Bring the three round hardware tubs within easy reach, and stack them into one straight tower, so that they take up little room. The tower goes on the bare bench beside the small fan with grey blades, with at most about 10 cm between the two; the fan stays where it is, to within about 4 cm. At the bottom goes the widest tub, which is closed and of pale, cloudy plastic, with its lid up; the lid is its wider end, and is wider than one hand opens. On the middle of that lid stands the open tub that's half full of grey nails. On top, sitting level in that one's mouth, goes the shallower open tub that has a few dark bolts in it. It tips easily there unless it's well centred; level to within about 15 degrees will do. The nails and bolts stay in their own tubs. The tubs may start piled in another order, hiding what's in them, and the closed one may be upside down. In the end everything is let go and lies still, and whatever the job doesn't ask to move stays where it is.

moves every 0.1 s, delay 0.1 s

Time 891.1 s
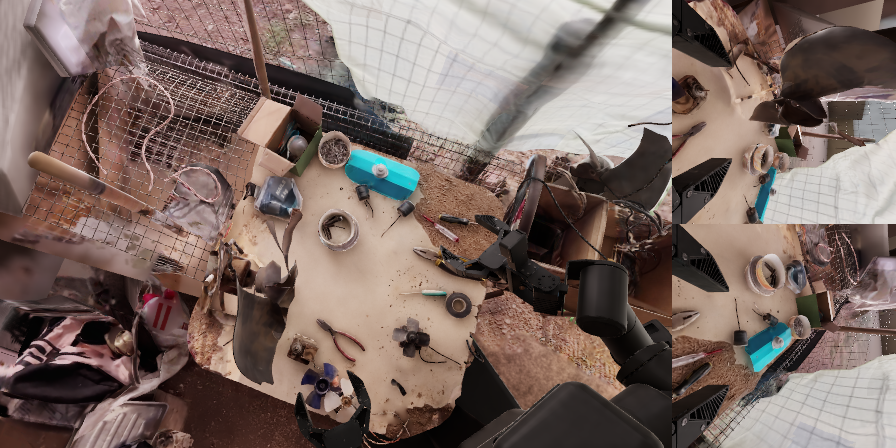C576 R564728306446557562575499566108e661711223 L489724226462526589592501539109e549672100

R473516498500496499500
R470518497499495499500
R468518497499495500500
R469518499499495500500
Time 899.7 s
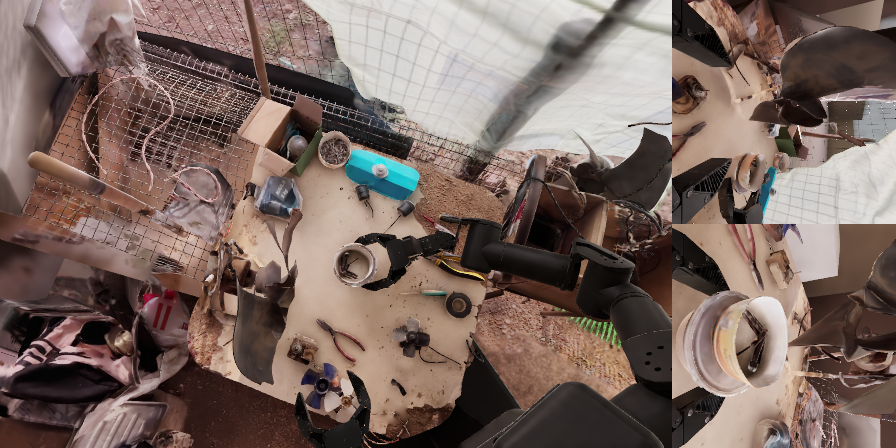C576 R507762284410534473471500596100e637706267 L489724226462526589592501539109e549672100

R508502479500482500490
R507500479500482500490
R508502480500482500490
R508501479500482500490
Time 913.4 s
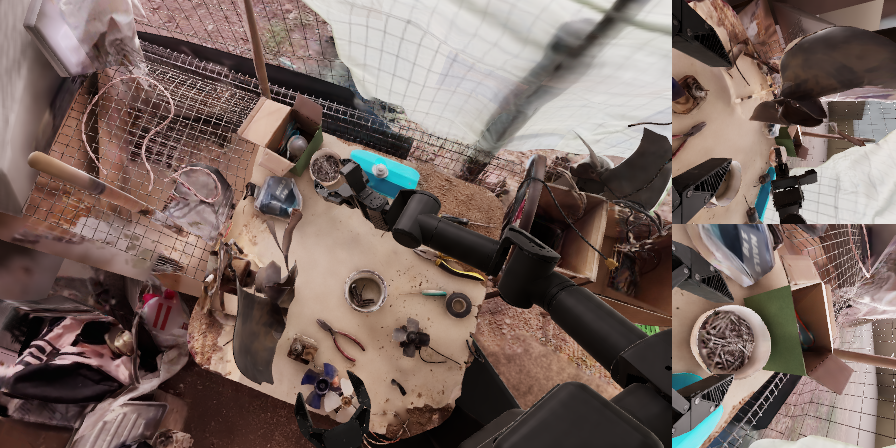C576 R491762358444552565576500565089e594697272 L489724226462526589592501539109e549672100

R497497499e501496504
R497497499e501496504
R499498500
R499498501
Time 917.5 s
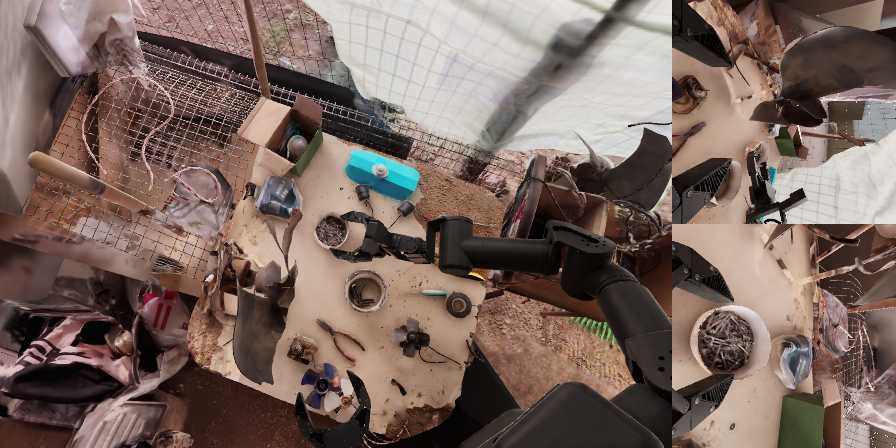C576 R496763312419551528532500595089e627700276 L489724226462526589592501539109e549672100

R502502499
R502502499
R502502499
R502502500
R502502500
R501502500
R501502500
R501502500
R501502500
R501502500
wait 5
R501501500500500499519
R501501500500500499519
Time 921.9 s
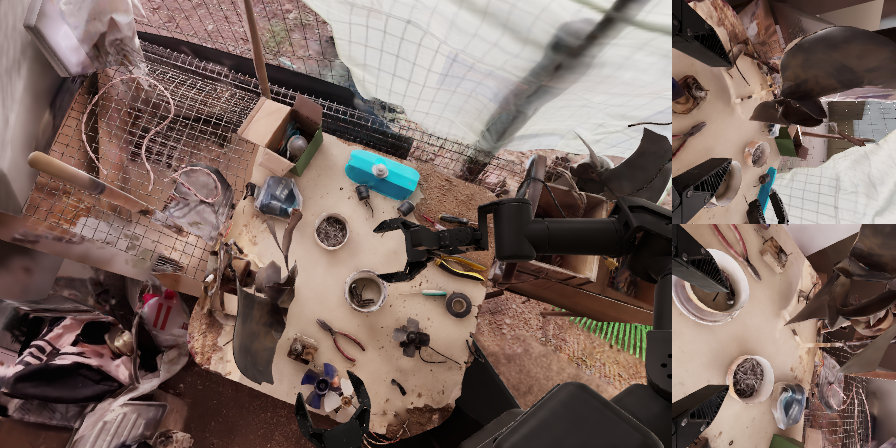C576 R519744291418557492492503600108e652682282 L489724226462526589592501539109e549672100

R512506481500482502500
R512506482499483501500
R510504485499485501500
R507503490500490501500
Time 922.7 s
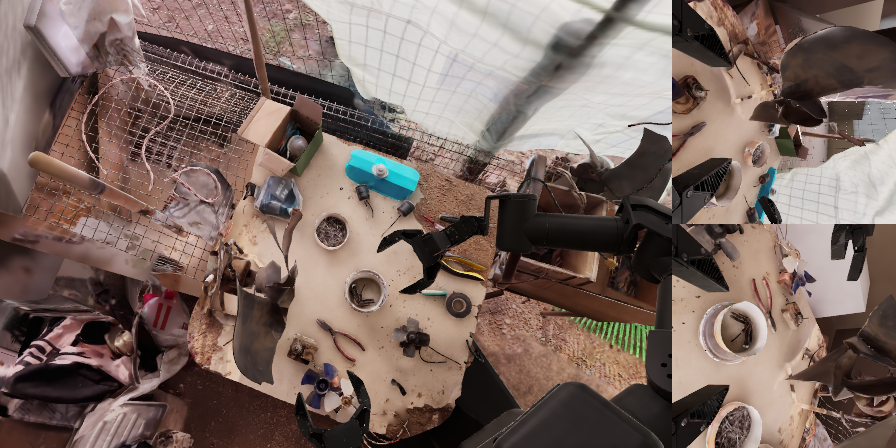C576 R526745279426553459453502588108e653682282 L489724226462526589592501539109e549672100

R503501493499494501500
R501500496500497501500
R502501496500497500500
R503501493500495500500
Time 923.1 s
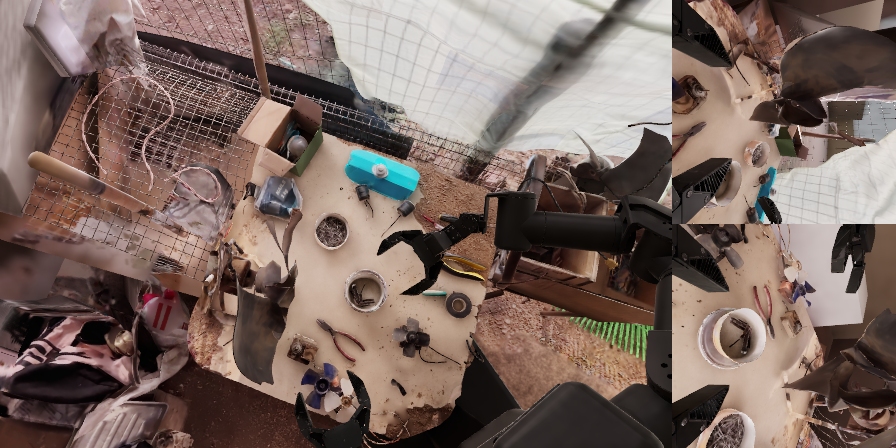C576 R527745276428552454447502585108e652682282 L489724226462526589592501539109e549672100

R502500495500496501500
R500500497
hold
R500502498
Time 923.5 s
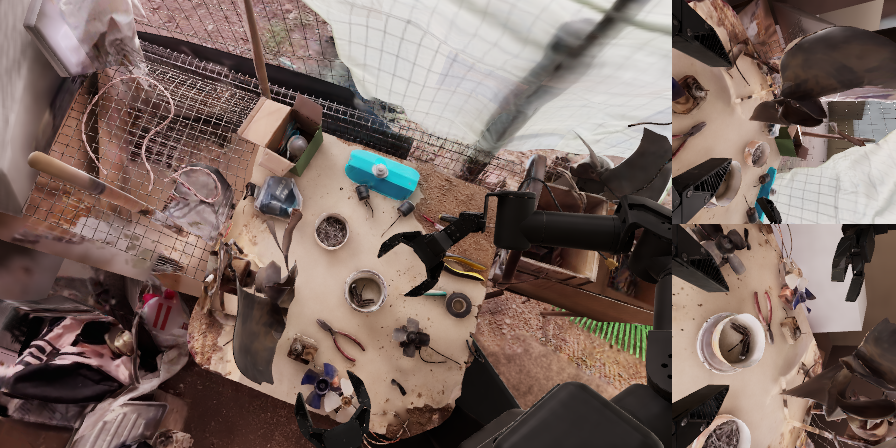C576 R527745275429551452445502583108e652682282 L489724226462526589592501539109e549672100

R501502499
hold
hold
hold
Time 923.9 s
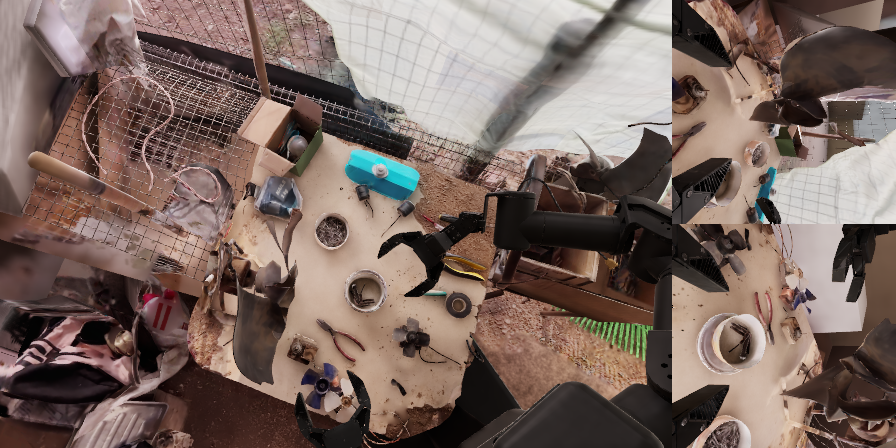C576 R527745275429551451444502583108e651683282 L489724226462526589592501539109e549672100

hold
R494505496
R489510492501500499500
R482516487
R478519484501499500500
R484515487
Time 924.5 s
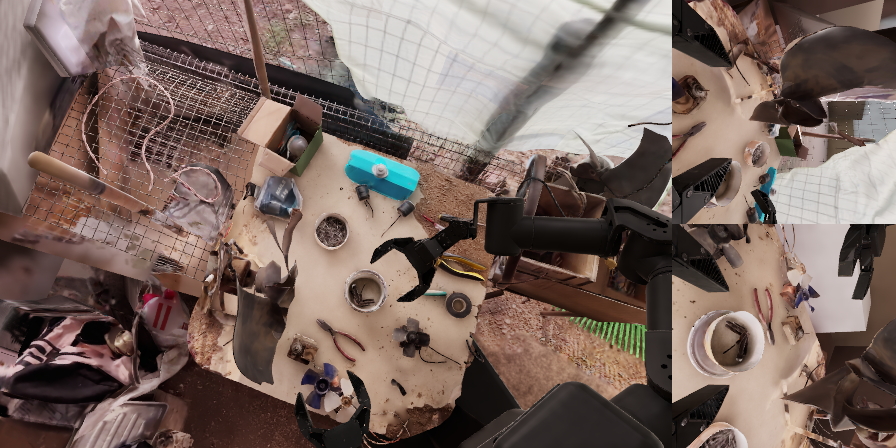C576 R521751271430552452444501583108e647686282 L489724226462526589592501539109e549672100

R486513489
R483515490501501500500
R483514487
R486512489
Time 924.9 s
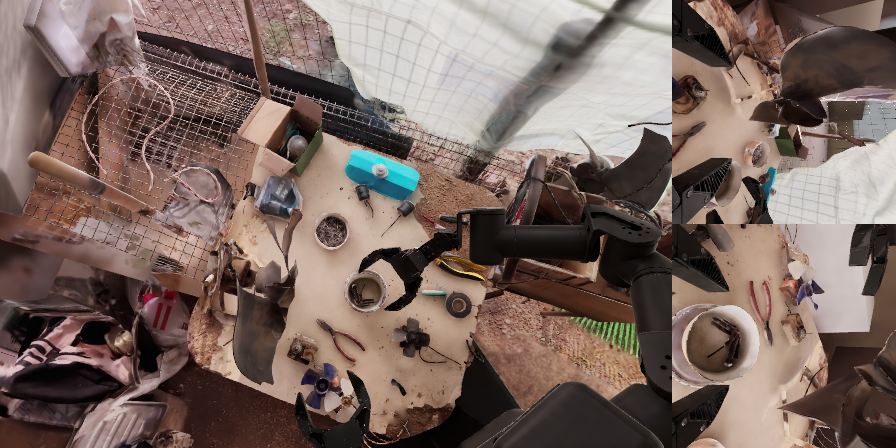C576 R514756266430553452444500583108e641691281 L489724226462526589592501539109e549672100

R491507495
R495504497
R498502501500500500467
R500501501500500500467
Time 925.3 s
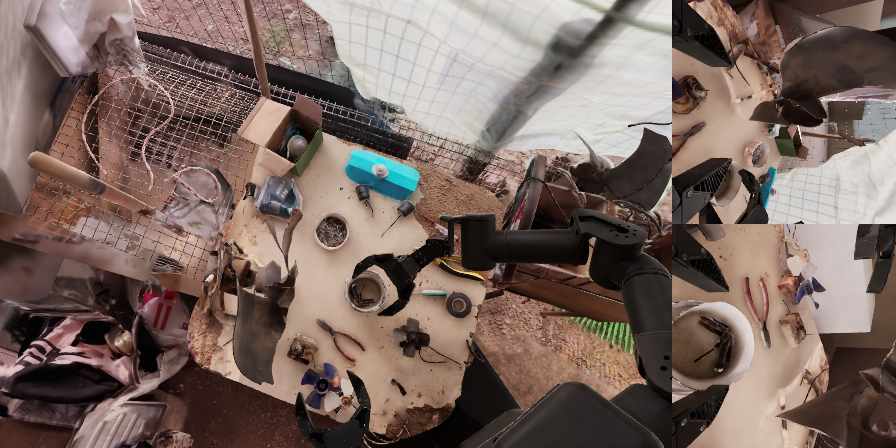C576 R512759264430553452444500583103e638693280 L489724226462526589592501539109e549672100

R500500501500500500472
R500500500500500500478
R500500500500501500478
R500500500500501500478
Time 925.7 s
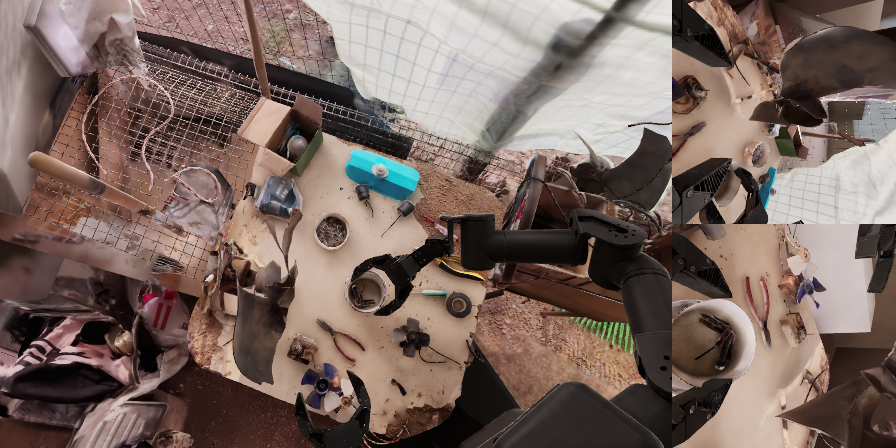C576 R512759264430553452444500583098e638693280 L489724226462526589592501539109e549672100

R500495500
R500491501
R499480502
R498472503
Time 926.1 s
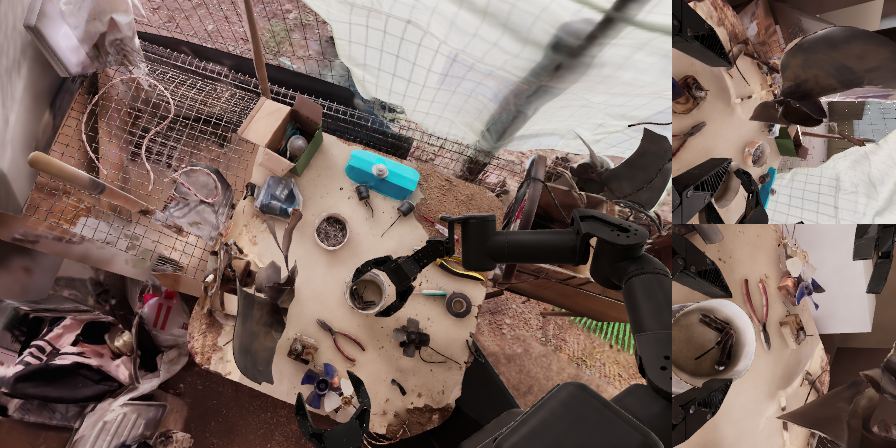C576 R513756263430553452444502583098e639692281 L489724226462526589592501539109e549672100

R497475504
R497482503
R498490502
R498494502
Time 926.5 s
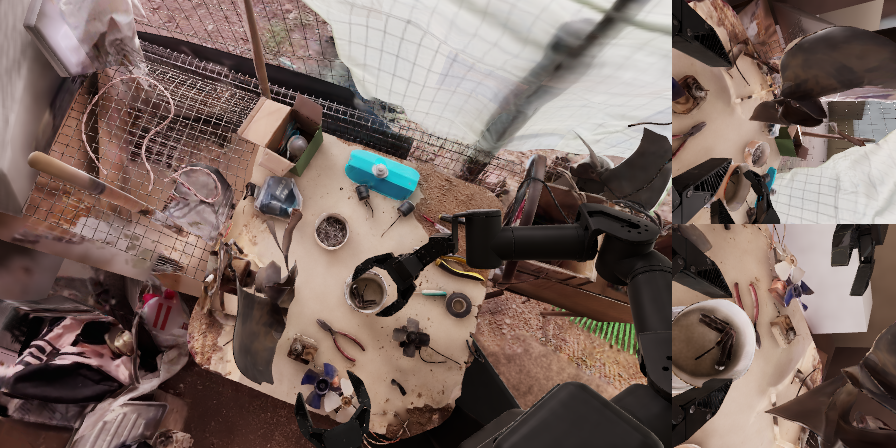C576 R512750264430553452444501583098e640689282 L489724226462526589592501539109e549672100

R499497502
R499497502
R499497501
R499498501
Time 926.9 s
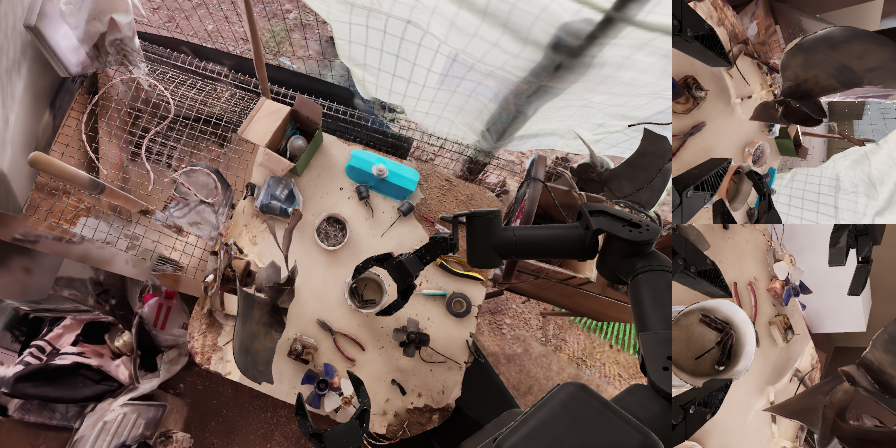C576 R512749264430553452444500583098e640689282 L489724226462526589592501539109e549672100

Re500504497
Re500504497
R499500498
R499500497
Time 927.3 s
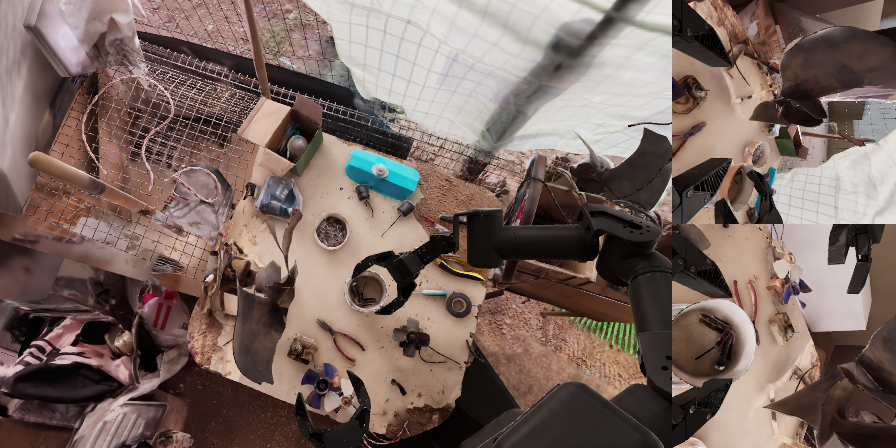C576 R512749265429553453445500583098e640690282 L489724226462526589592501539109e549672100

hold
hold
hold
hold
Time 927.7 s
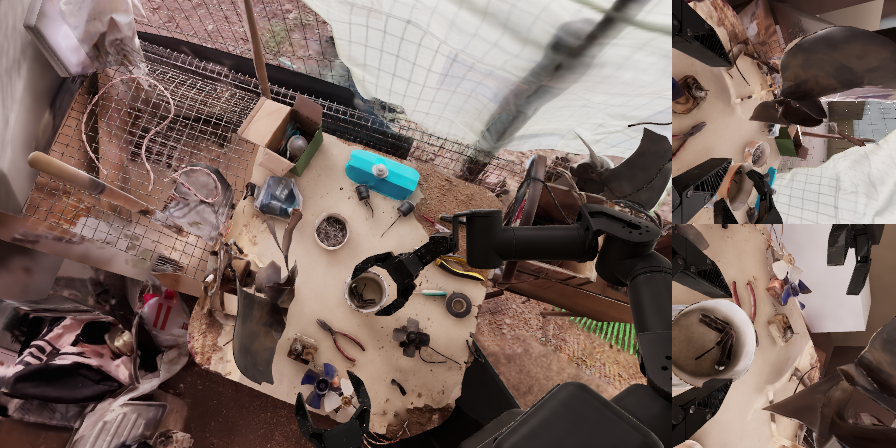C576 R512749264429553453444500583098e640690282 L489724226462526589592501539109e549672100

hold
R498500506500502500490
R495500511500504500490
R489500523500509501490
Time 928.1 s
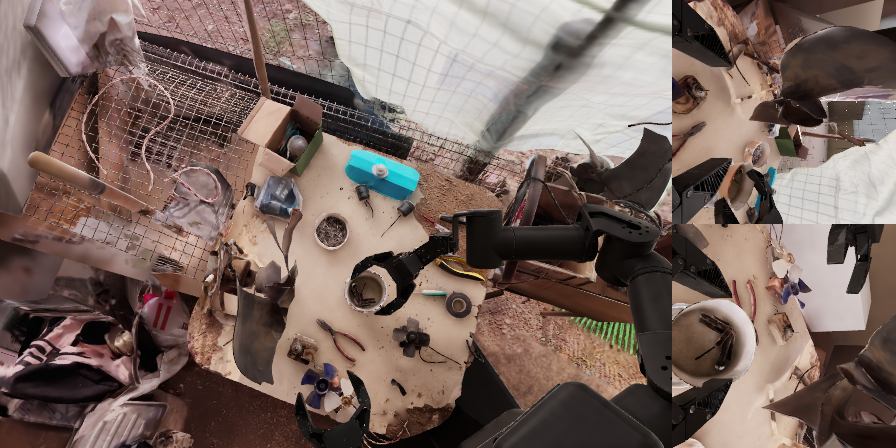C576 R511749266428553454446500584098e640690282 L489724226462526589592501539109e549672100

R485499531500513502490
R490500523500509501490
R490500522499509501490
R486499529499513502490
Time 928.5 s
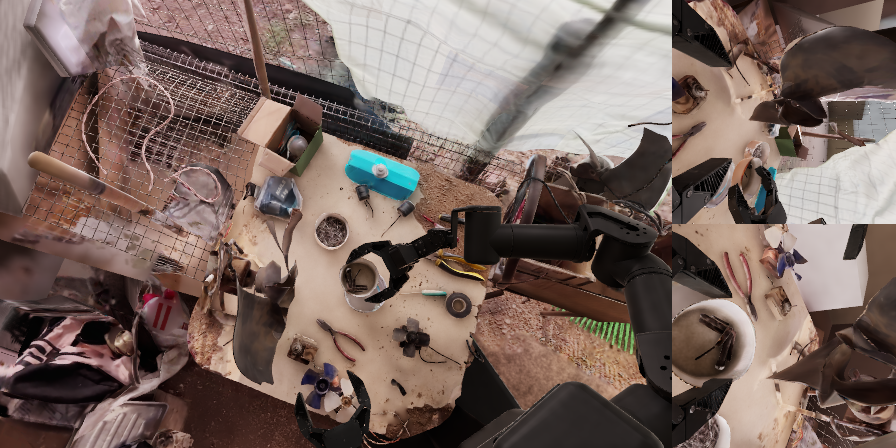C576 R506748276421551465459499591098e639692281 L489724226462526589592501539109e549672100

R488499528500511502490
R488500527500511502490
R485500532499513502490
R487500527499511501490
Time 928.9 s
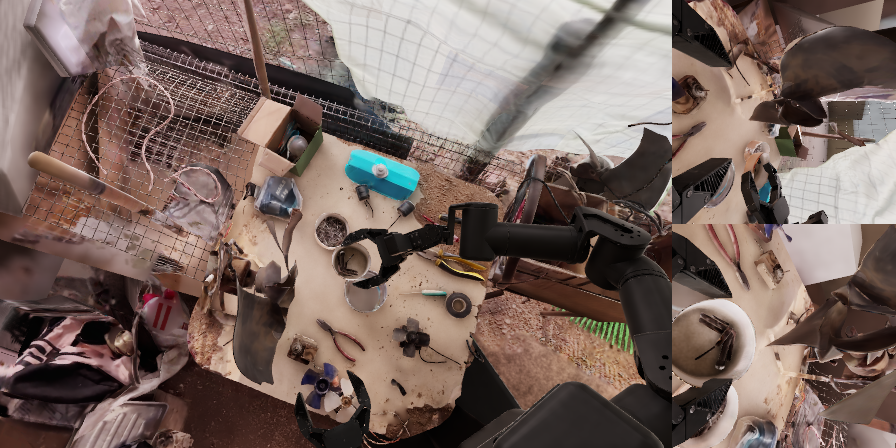C576 R500748289415548480476499597098e636694280 L489724226462526589592501539109e549672100

R487499528500512501490
R485499532500513502490e489511492
R488499527499511502490e489511492
R488501527499512502490
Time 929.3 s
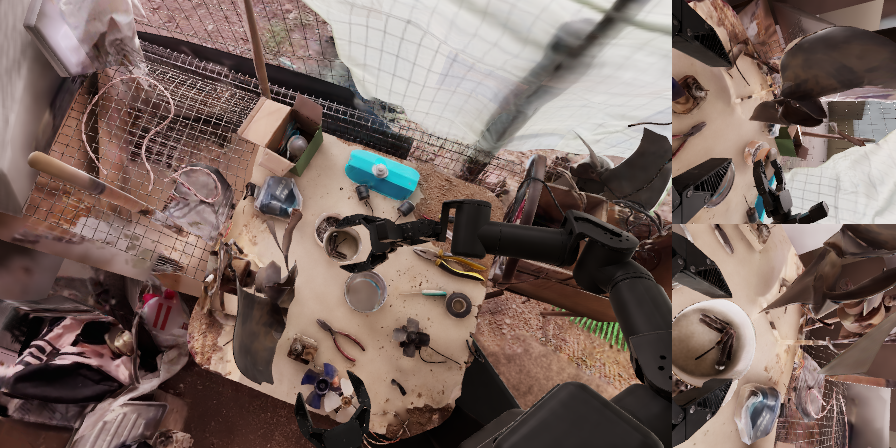C576 R494747300412546494493499600098e631697278 L489724226462526589592501539109e549672100

R487502529499512502490
R489501523499509501490
R492506518500507501490
R494509515500506501490
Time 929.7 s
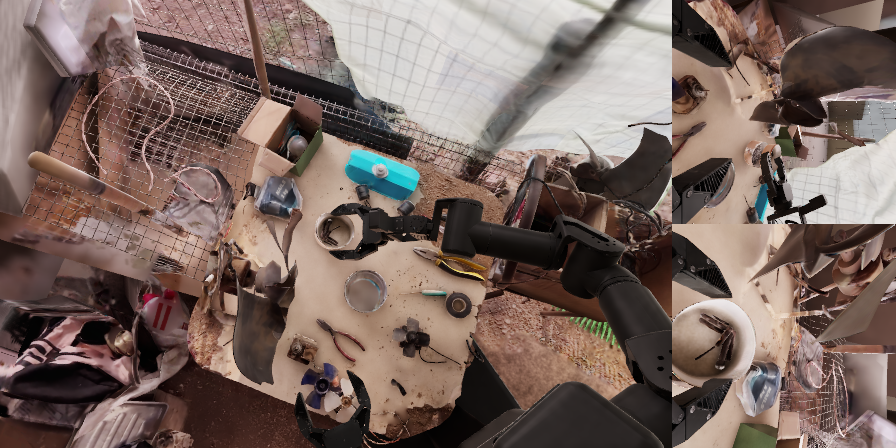C576 R490749310411545506506499600098e627700276 L489724226462526589592501539109e549672100

R496510510500504500490
R498510505
R499509503
R501511500
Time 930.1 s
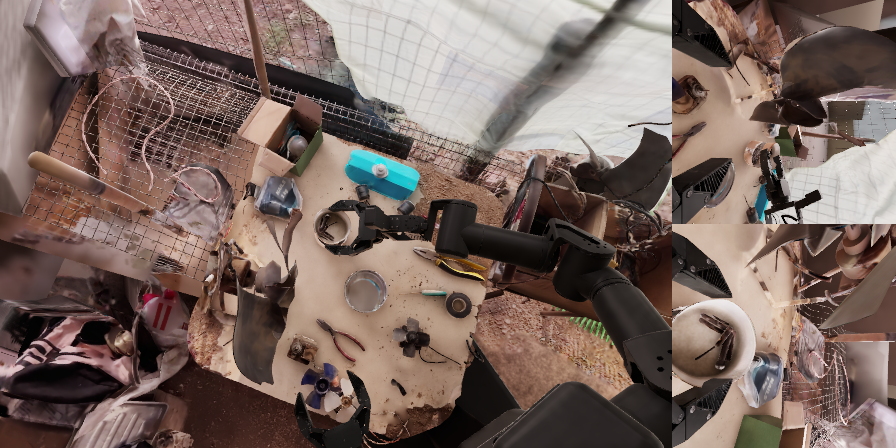C576 R489752312411544509510499599098e624701275 L489724226462526589592501539109e549672100

R501510499
R501509500
R500506500
R500506500
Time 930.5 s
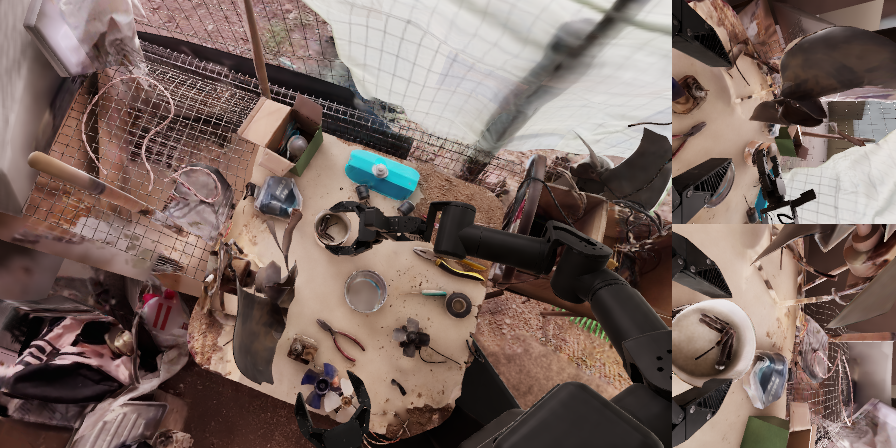C576 R489755312411545509510499599098e623702274 L489724226462526589592501539109e549672100

R500507499
R501507499
R501505499
R501504500
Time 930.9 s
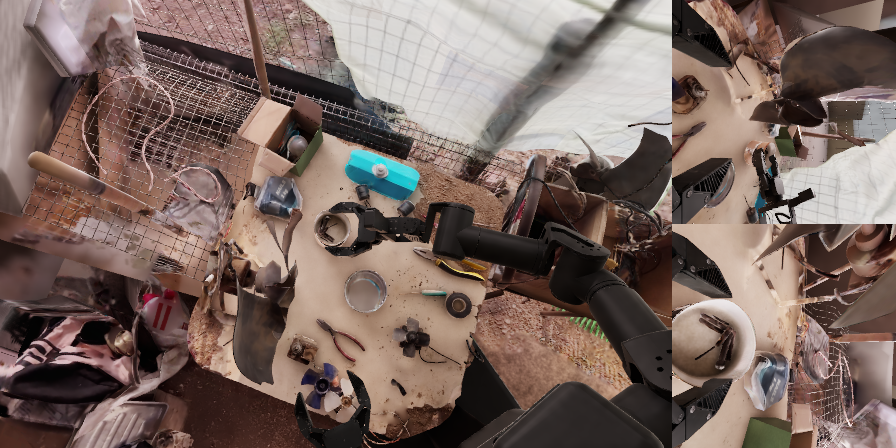C576 R489756312411544509510499600098e623702274 L489724226462526589592501539109e549672100

R501504500
R502503500
R502503501
R502503501
R502502501
R501502501
R501502501
R501502501
R501502501
R501502501
R501502501
R501501501
hold
R501502501
R501502501
R501501501500501500514
R501501501500501500511
R501501500500500500508
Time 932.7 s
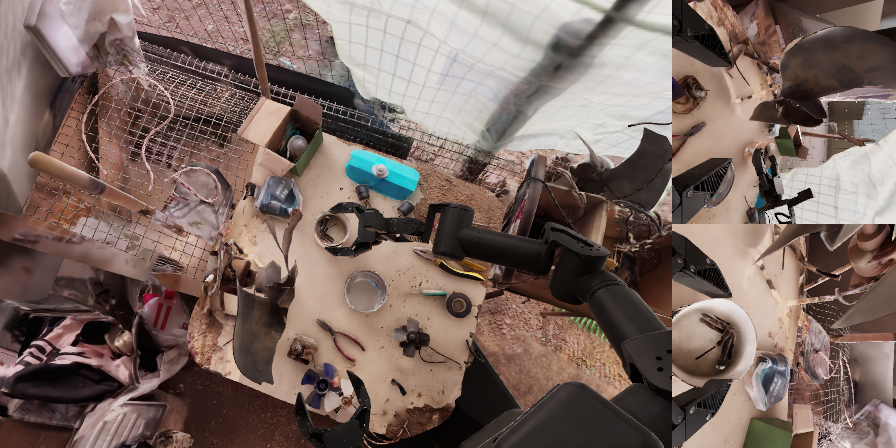C576 R489758312411545510511499599103e623702274 L489724226462526589592501539109e549672100

R498496498
R498496499
R498497499
R499497499
